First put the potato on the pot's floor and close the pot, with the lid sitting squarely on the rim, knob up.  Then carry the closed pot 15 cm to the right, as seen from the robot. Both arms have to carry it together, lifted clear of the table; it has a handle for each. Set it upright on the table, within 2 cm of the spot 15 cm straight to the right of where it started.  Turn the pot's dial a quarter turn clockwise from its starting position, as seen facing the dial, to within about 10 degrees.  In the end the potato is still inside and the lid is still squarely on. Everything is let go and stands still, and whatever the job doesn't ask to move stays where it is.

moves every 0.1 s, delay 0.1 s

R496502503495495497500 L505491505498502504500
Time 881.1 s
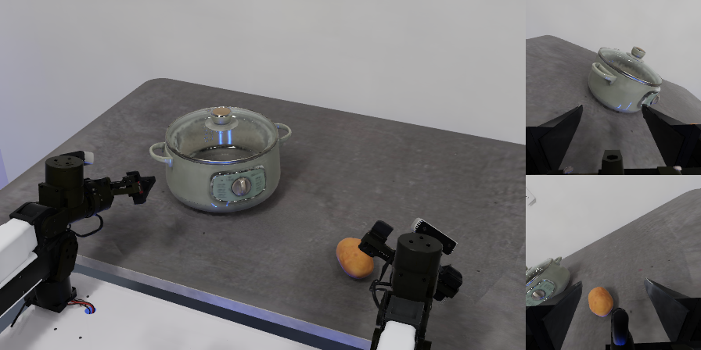C533 R563682476519524595583548471089 L442684527554524581582460458088

R493505507489490494500 L511482510495503508500
R490504509487486492500 L516468516497505510500
R489503510487485491500 L516464518498506511500
R488504510487484490500 L517468518497506512495
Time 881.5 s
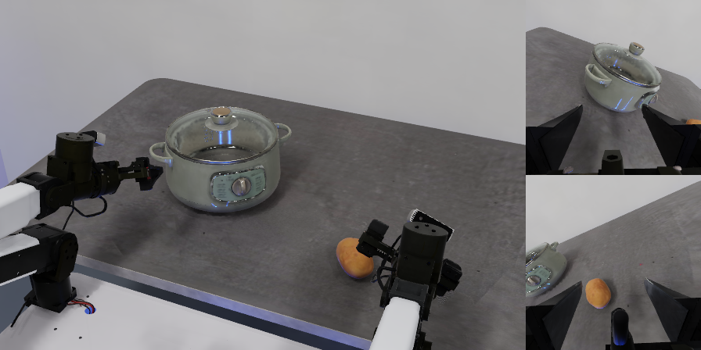C533 R561684478511537592588539474089 L446679530554537576583465457088

R488504509487484490500 L518472517495506513495
R488505509487484491500 L518477518494506514495
R488506508486485491500 L518479519494506514500
R488507508485485491500 L519483519494506513500
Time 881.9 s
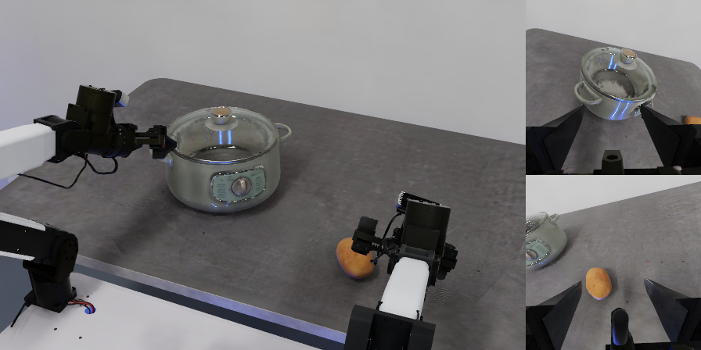C533 R558686482499552585596525485089 L453669537553551568585475453082

R490507508485485491500 L520484519494506513500
R491508507485486491500 L520487520493506514500
R490508507486485491500 L521488520493506514500
R490508506485485491500 L521492521493506514495
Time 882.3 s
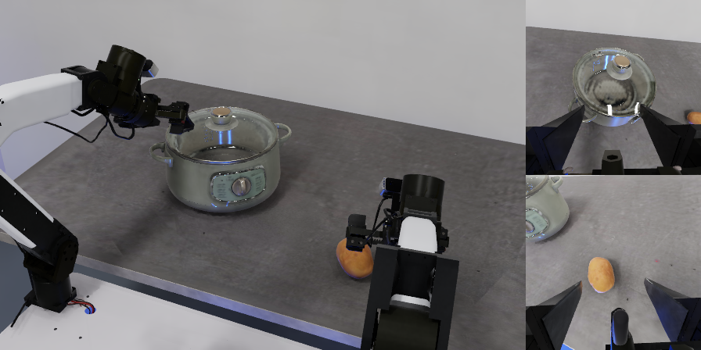C533 R554688485491568573599514499089 L462663545548565559584484449082

R490508506485485492500 L522494522493506513495
R491508506486487492500 L521497521494506513495
R492507504488489493500 L518498518495505511500
R494506503490491494500 L515500514495504509500
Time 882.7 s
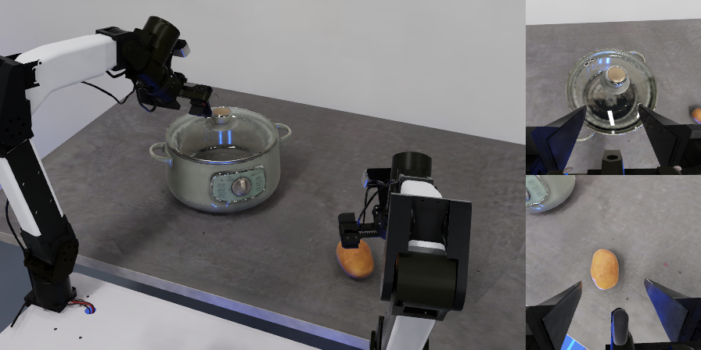C533 R551691488487581557599505514089 L470660553541577550583492444076

R496504501494494497500 L508500508497503506500
R496503501495495498500 L507501506498503505500
R496503501495495498500 L508500508498503505500
R496503502495495497500 L509500509498502504500
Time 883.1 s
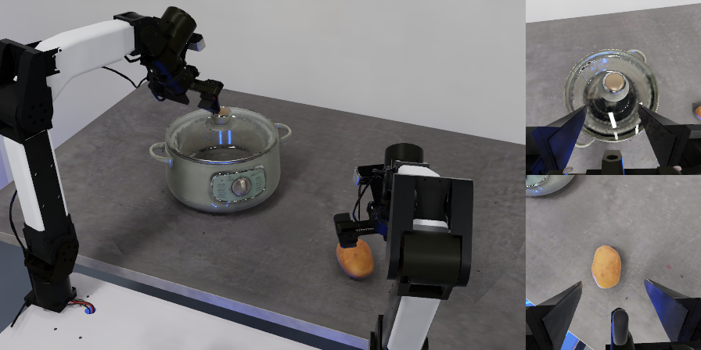C533 R550692489487586550598502521089 L474660557536582545581496442076

R497503501495495498500 L507501507498502504500
R497502501495496498500 L506500506499502504500
R496502500496496498500 L506501506499502503500
R496503500496496498500 L506501506499502503500
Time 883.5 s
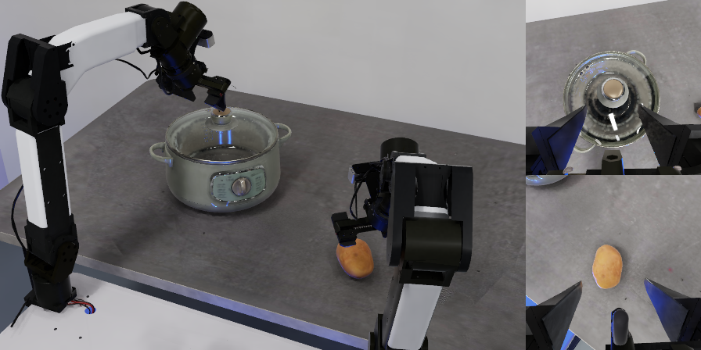C533 R549692490487588545597501526089 L476660559534584542580498440076

R497503500496497499500 L506501506498502503500
R498502500497498499500 L504501504499502502500
R498501499 L502501501
R498501499
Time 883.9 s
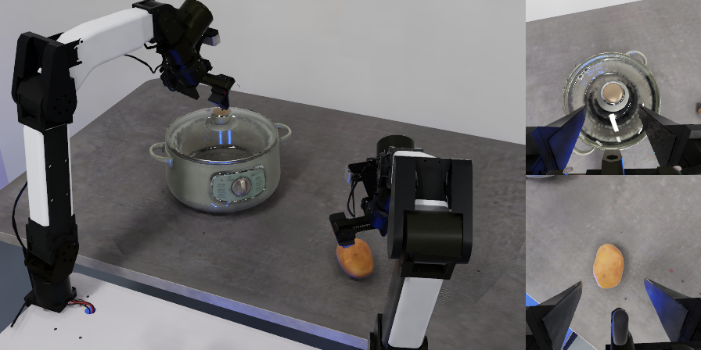C533 R549693490488590542596500528089 L477660561532586541580499439076

R498501499
R498501500 L502500501
L502500501
R498501500 L502501501
L502501501
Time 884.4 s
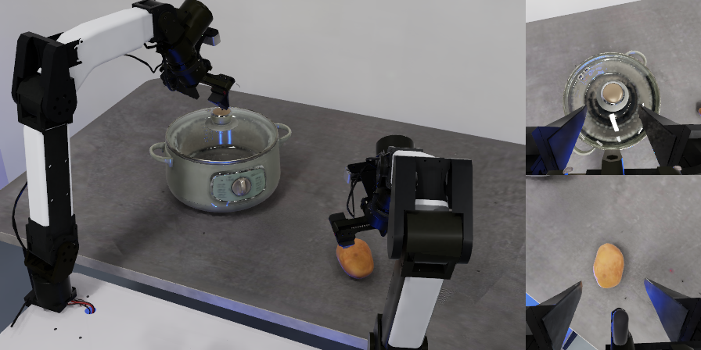C533 R548693490488590542596500529089 L477660561532586541579499439076

hold
hold
hold
hold
hold
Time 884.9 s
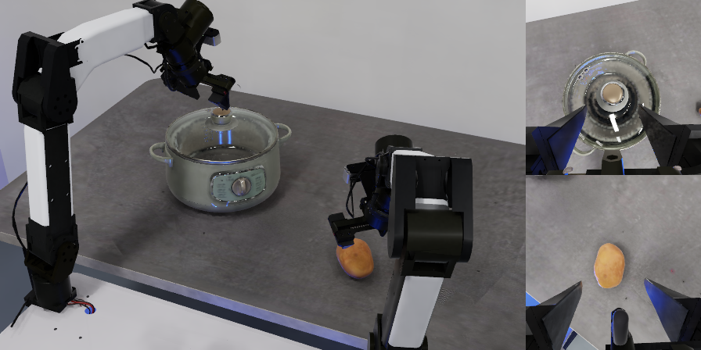C533 R548693490488590541596500529089 L478660561532586540579499439076

hold
hold
R496514504501503501500 L503507505500500500493
R493526508502505501500 L507512509500500500493
R494526510502506501500 L507513510
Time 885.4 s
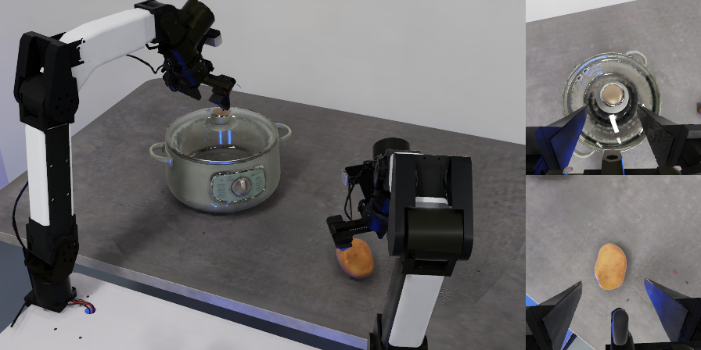C533 R547697491488590541596500528089 L478661562532586540579499439071

R497519513503505500500 L506512508500499500492
R498516513502503500500 L505511506500500500493
R499516510 L504512506
R499513508 L503510505
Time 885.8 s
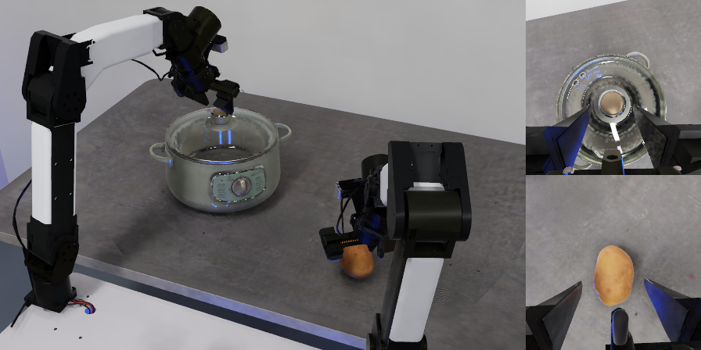C533 R545705494489590542597501525089 L481665565532586540579499439063

R500510506 L502508504
R500508505 L501506503
R500507504 L501506503
R500507504 L501506503
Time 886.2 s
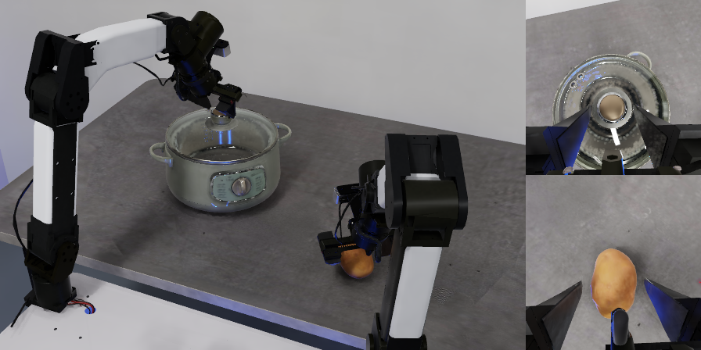C533 R545708496489590543597501524089 L482668566532586540579499439063

R500508504 L501507503
R500508504 L501506503
R501505503501501500460 L500505502500499500460
R501502501501501500460 L500503502500499500460
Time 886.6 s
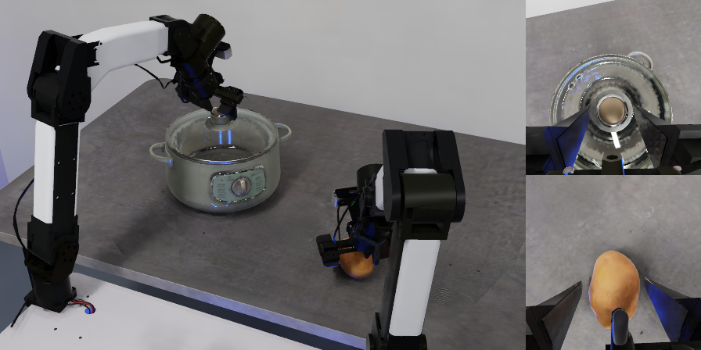C533 R544711498489590543597501524082 L482669567532586540579499439056

R501501500500501500460 L499502501500499500460
R501501500500501500460 L499501501500499500460
R501501500500501500460 L499501501500499500460
R501501500500501500460 L499501501500499500460
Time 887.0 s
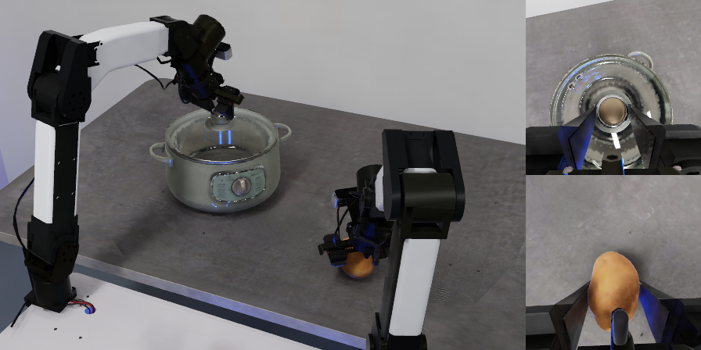C533 R544711498489589543597500524061 L482670567532586540579499439046

hold
hold
hold
hold
R497484503501500500490 L499483501
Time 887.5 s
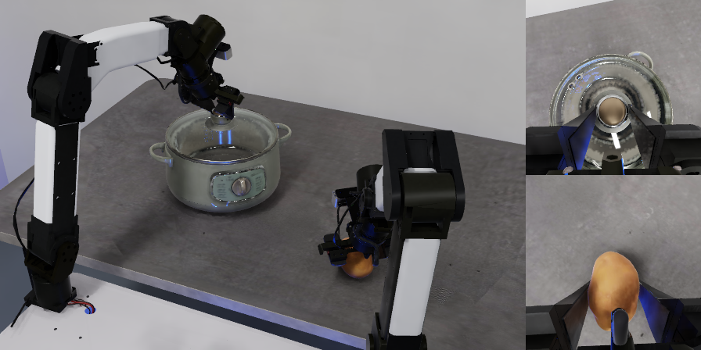C533 R544711498489589544597501524061 L482670567532586540579499439046

R493467507502499500490 L499465501
R490457510504498501490 L489461507501497500490
R490460508503498501490 L481461515504494497490
R491464506502498502490 L475469519504492497490
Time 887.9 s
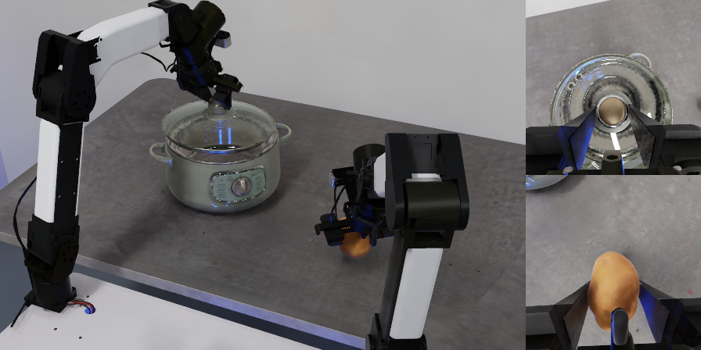C533 R542700501488588547597500525061 L480663567529588538580500440046

R490464507502498502490 L471479520503491498490
R489464508503498502490 L470484521503491498490
R488464508503498502490 L470488522503491498490
R492476505 L482488515504495497490
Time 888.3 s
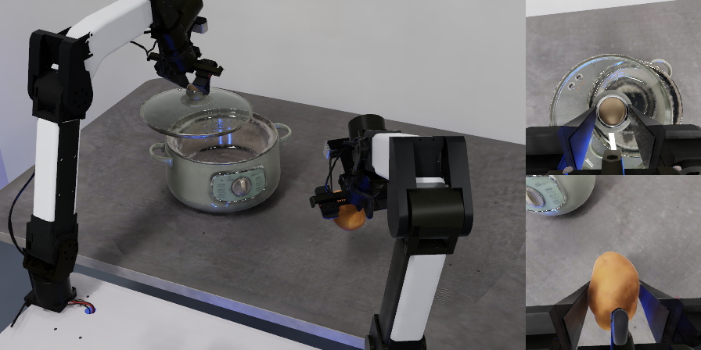C533 R539686505486586550596500527061 L468659574523588541587500451046

R490478508502498501490 L481487514504494497490
R485476512502498501490 L477487516505493497490
R482469518504498502490 L470486518505492497490
R489480511 L478486515505494498490
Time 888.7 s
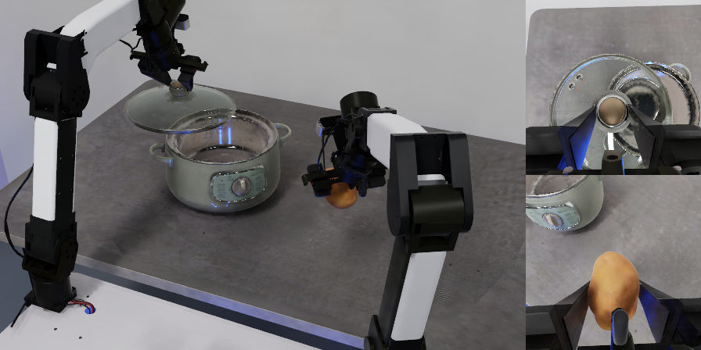C533 R535677509484584552596500529061 L458660579519589542591500459046

R487486513502499501490 L478485513505494498490
R481487518502498501490 L475485513505494497490
R475483525504498501490 L469486515505492497490
R484488516503499501490 L477485513506494499490
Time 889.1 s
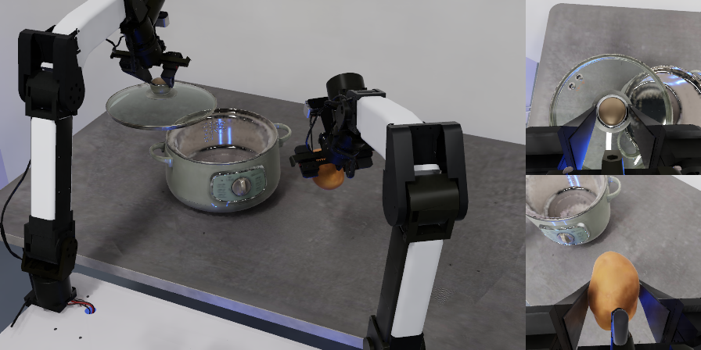C533 R528671516482582555595501531061 L447660583515589544595499469046

R484493517502499501490 L477485512506494499490
R480495522503499501490 L474485513505494498490
R473495528504498501490 L468485516505492497490
R482495519503499501490 L476486513506494499490
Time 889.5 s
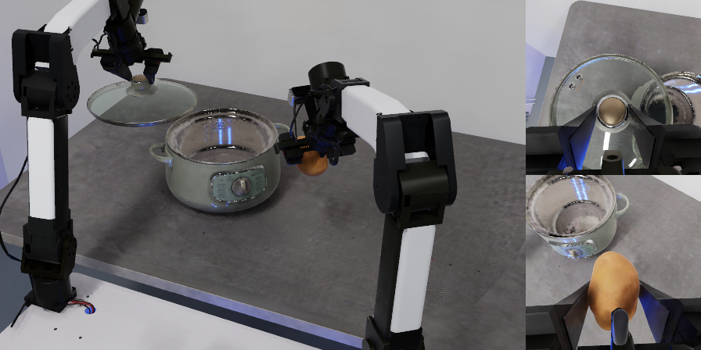C533 R521669523480580556594501533061 L437659586511588545598499478046

R483496520503499501490 L492488508505498499490
R479496524504499501490 L504488505505501499490
R472498529504498502490 L507487504505502498490
R472497530504499502490 L504487505505502498490
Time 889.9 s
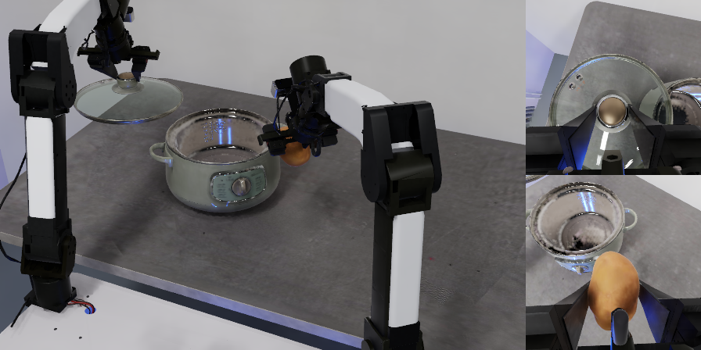C533 R514669532478578559594501534061 L431659588507588546599501483046

R473497530504499502490 L503487505505501498490
R473498529504499501490 L503487505505501499490
R473498529504498501490 L503487505505501499490
R472498530504498501490 L502487505505501499490
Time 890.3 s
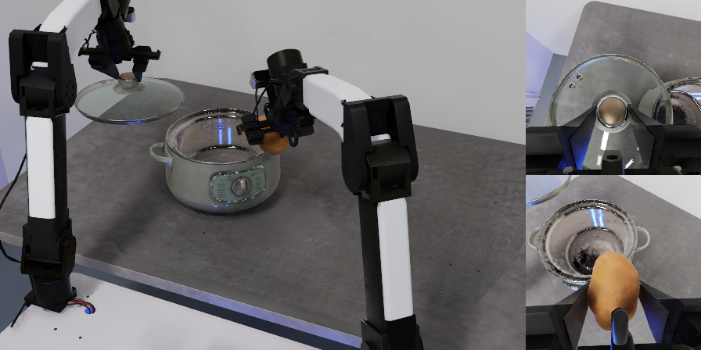C533 R503669543475575561593501536061 L431659588508588546599500483046

R473498529504498502490 L503487505505501498490
R473500528504499501490 L503487505505501498490
R473501528503499501490 L503486505505501499490
R473501528503498501490 L502486505505501499490
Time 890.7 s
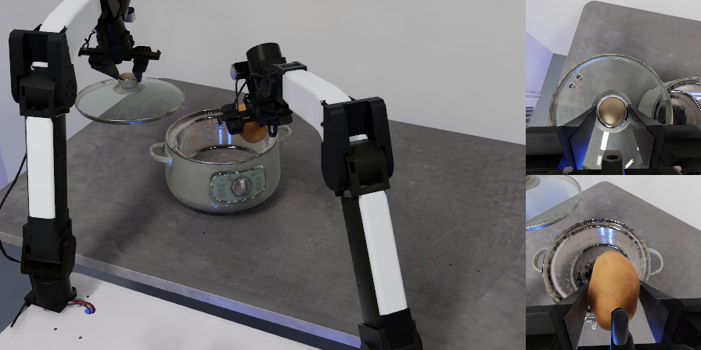C533 R493669554473571565592501538061 L431659588508588546599500483046

R475510526 L502487505505501499490
R477517525502499500490 L503487504505501498490
R479522523501499500490 L503487504505501498490
R484528519 L502487505505501499490
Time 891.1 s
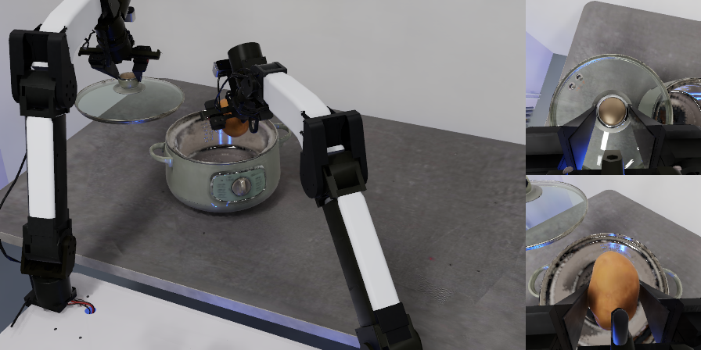C533 R484672565471569567592500540061 L431659588508588546599500483046

R490533515 L502487505505501499490
R492533513 L502487504505501499490
R494521510 L503487504505501499490
R495516508 L503487504505501499490
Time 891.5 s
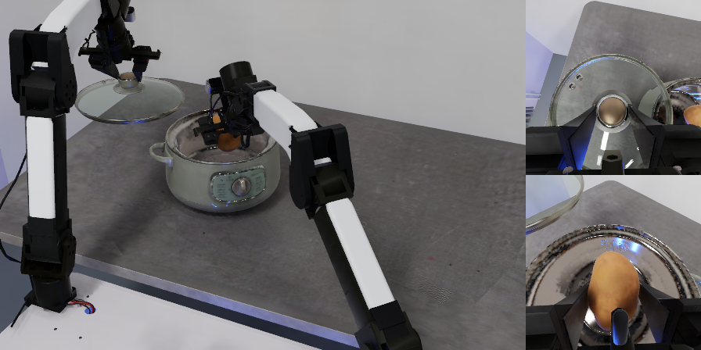C533 R481685570471570566591500540061 L431659588508588546599500483046

R496514508 L502487505505501498490
R496516508500500500490 L503487504505501498490
R497517506 L503487504505501499490
R498514504 L503487504505501499490
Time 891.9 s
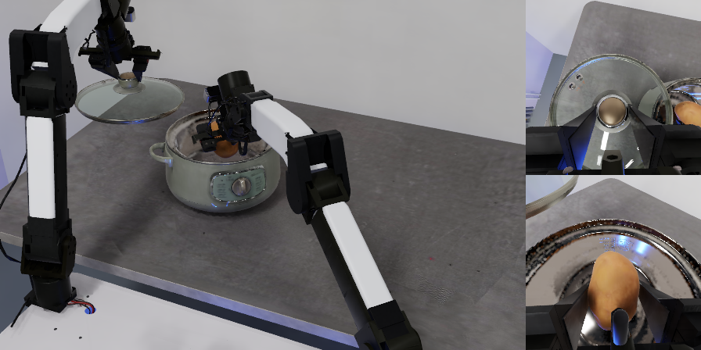C533 R479690572471569566592500540061 L431659588508588546599500483046

R499510503 L502487504505501499490
R499509504 L503487504505501498490
R498509504 L503487504505501498490
R499510504 L502487505505501499490
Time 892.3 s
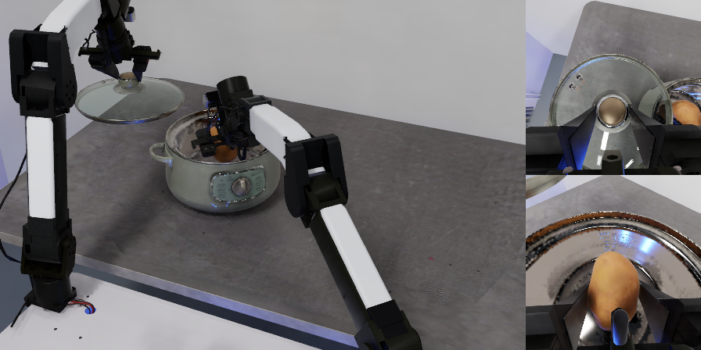C533 R479693573471570566592500540061 L431659588508588546599500483046

R499508504 L502487505505501499490
R499504504 L502487504505501499490
R500503503 L503487504505501498490
R500502502 L502487504505501498490
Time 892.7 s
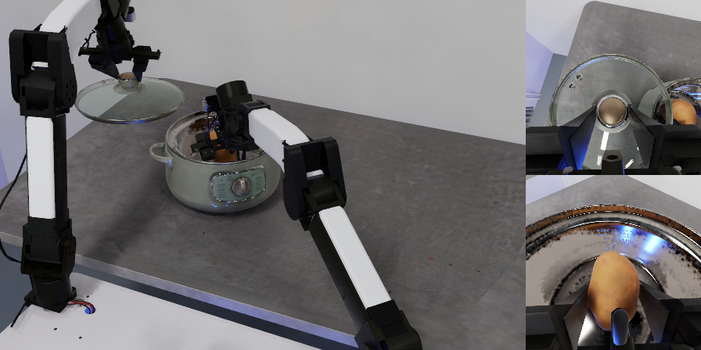C533 R478695574471570566591500540061 L431659588508588546599500483046

R500502502 L502487504505501499490
R500502502 L503487505505501499490
R501502501 L503487504505501499490
R501502501 L502487504505501498490
R501502501 L502487505505501498490
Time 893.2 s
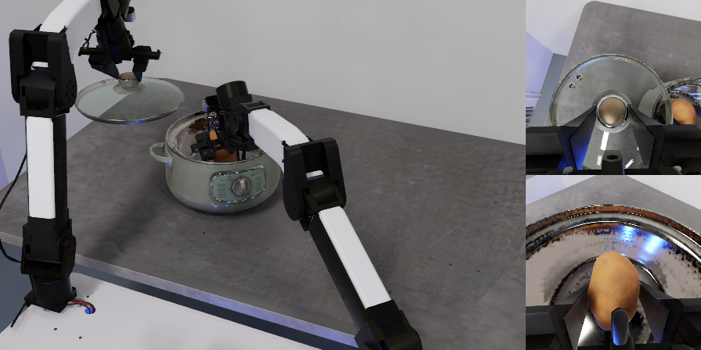C533 R478696574471570566591500540061 L431659588508588546599500483046

L503487504505501499490
L503487504505501499490
L502487505505501499490
L502487504505501498490
L502487504505501498490
L503487504505501499490
L503487504505501499490
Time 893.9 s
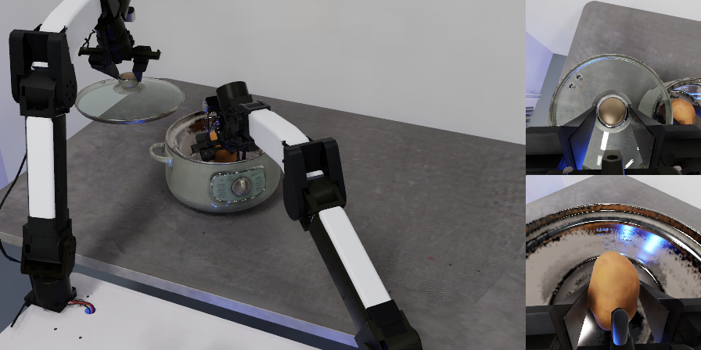C533 R479696574471570566592500540061 L431659588508588546599500483046

L502487504505501499490
L502487505505501498490
R499505500 L503487504505501498490
R500509500 L503487504505501499490
R500508500500500500521 L503487505505501499490
R500503499499500500521 L502487505505501499490
R501503498499500499518 L502487504505501498490
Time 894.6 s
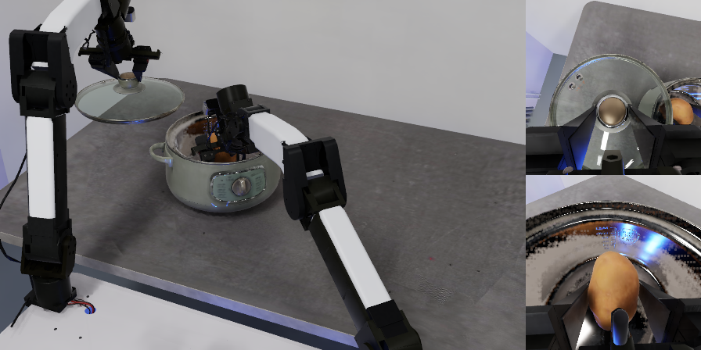C533 R478697575471569567592500540070 L431659588508588546599500483046

R501503499 L502487504505501499490
R500503499 L503487504505501499490
L502487504505501499490
L502487505505501498490
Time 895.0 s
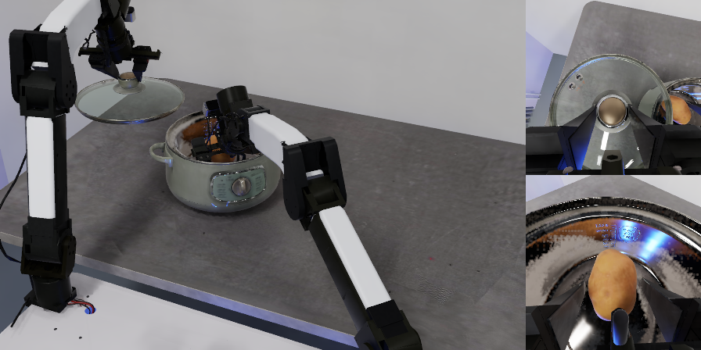C533 R478698574471569566592500540080 L431659588508588546599500483046

R502487495 L503487504505501498490
R504473491 L503487504505501499490
R504469491 L503487504505501499490
R504465492501500502496 L502487505505501499490
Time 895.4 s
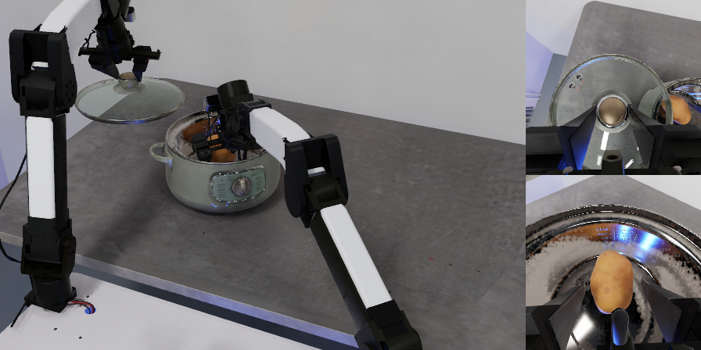C533 R479692573471569566592500540080 L431659588508588546599500483046

R506468490499500503500 L502487504505501498490
R507467489498500504500 L502487504505501498490
R511465490496501509491 L503487504505501499490
R514465491494501515491 L503487504505501499490
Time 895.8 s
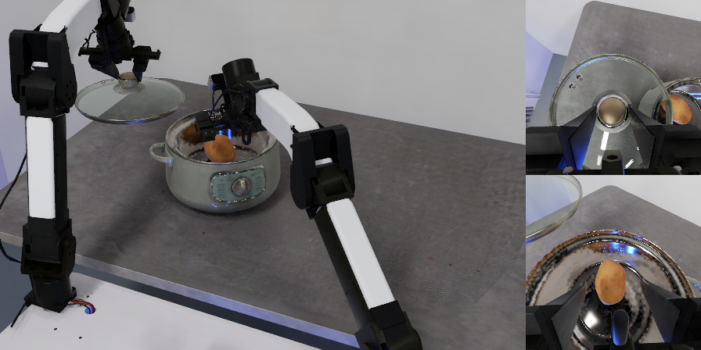C533 R482680570469568566592504539075 L431659588508588546599500483046

R512475493495501513495 L502487505505501499490
R515478494495502514491 L513487501505504498490
R516480493494502517492 L523487498505506498490
R521480497493502520492 L535487495505509498490
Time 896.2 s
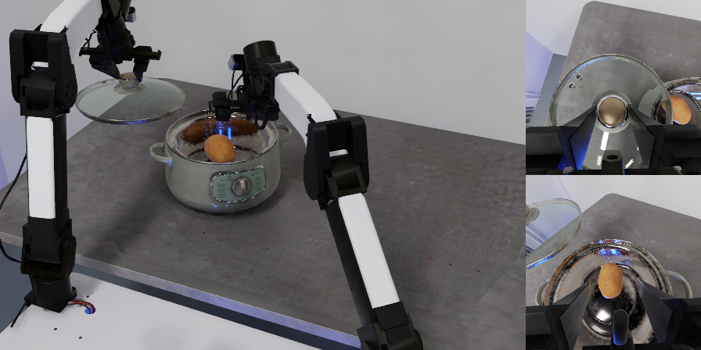C533 R487671568459566563591521536063 L433660588508589546598501482046

R524482500495502521500 L541485493506511498490
R513491499496501514500 L528484496506507498490
R513494500496501514500 L527484496506507498490
R517494500496501517500 L530485495506508498490
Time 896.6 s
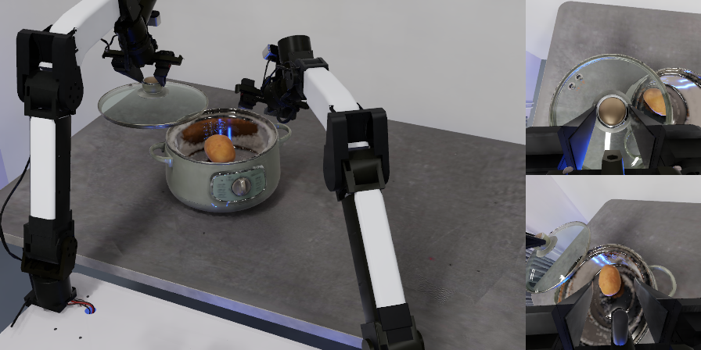C533 R496667569448560561585542530058 L445660584514589544596500470046

R516495501497501513500 L523485497506506498490
R520494503498502514493 L528485494505508497490
R518495501497501517493 L533485492506509497490
R515495502497500513500 L524485495506506498490
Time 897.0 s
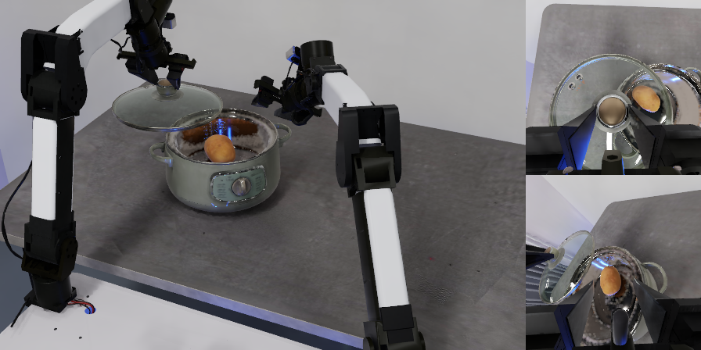C533 R503667569440553560577558526054 L454660581517589543593500463046

R518495503497501514500 L528485493505507497490
R517497501496500517500 L532485492505508497490
R515500501496501513500 L524485495506506497490
R517499503497502513493 L528486492505507496490
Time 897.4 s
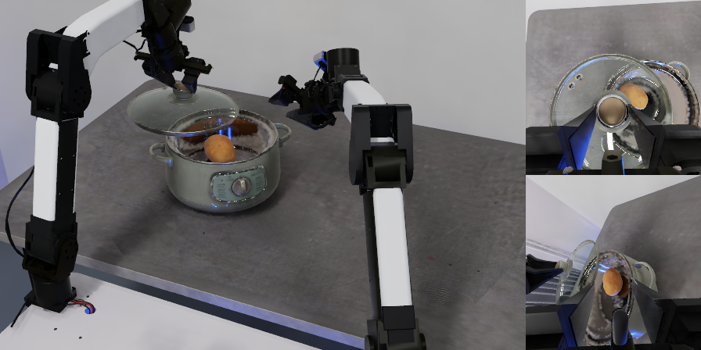C533 R511667571433544559566573520052 L463660576520589542589501455046

R514503501496501517493 L532487490505508496490
R512503500497500513500 L524486494505506497490
R513503502497501513500 L528487492504507496490
R511507501496501516500 L531489489504508497490
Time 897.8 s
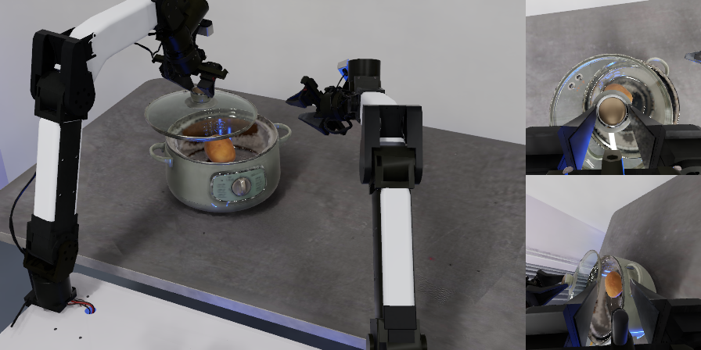C533 R518668572428535560553583515045 L473660572525588540585500447046

R509508501497500513500 L524488493505506497490
R511511502496501514500 L523497494504506496490
R508512501496501516500 L521506496504505496490
R507511500497501513500 L515503499505503497490
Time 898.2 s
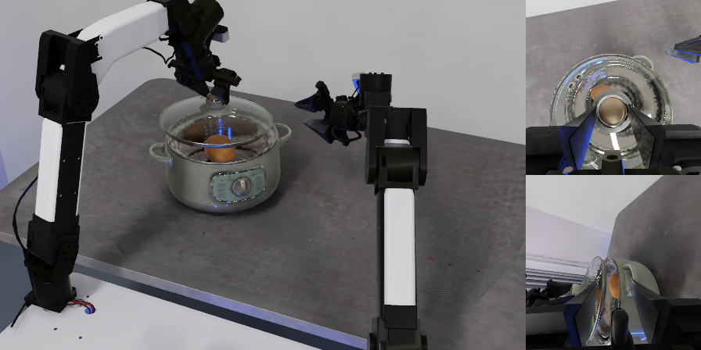C533 R522671572424524560538592510045 L480663567528589537581500441046

R507513500497501513500 L511492501505502496490
R504511500497501513500 L507483505506501495490
R505514500497501513500 L505483505505500495490
R503513500497501511500 L504484504505500496490
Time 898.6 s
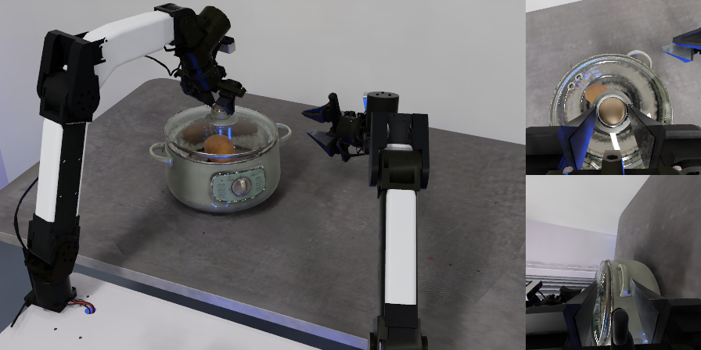C533 R524676573423515562524597506045 L482667566528589536579500439046

R502509499498500509500 L504483504505500496490
R501508499498500507500 L503483504505500496490
R501508499499500506500 L504484504505501496490
R501508499499500505500 L504484504505501496490
